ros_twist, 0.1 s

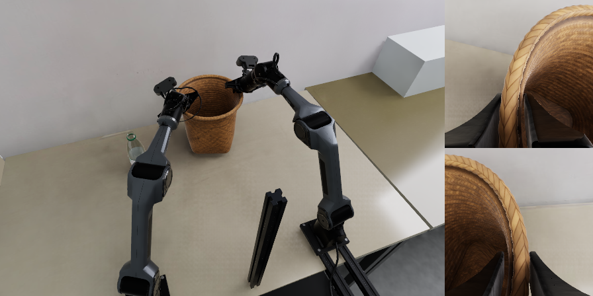R 567 -198 248, 63 17 -75, 1 -98 -22, 20. L 549 46 244, 72 -13 -68, 14 -94 32, 18. Camera -294 176 948, 63 -23 -75, -33 -94 1

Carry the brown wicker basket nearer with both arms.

right_twist: {linear: {x: 0.000, y: 0.000, z: 0.000}, angular: {x: 0.00, y: 0.00, z: 0.00}}
right_gripper: {position: 0.008}
left_twist: {linear: {x: 0.001, y: 0.003, z: -0.002}, angular: {x: 0.00, y: 0.00, z: 0.00}}
left_gripper: {position: 0.009}
